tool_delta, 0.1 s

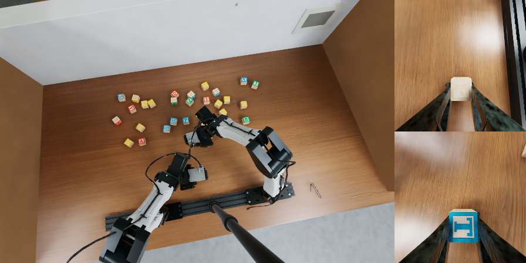R -13 928 214, -52 83 -21, -31 5 95, 29. L -6 926 50, 54 84 5, 18 -5 -98, 29. Camera 952, 0 96 28, 100 0 0

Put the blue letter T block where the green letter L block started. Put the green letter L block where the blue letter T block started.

R501499441487502512471 L509479447513504489471
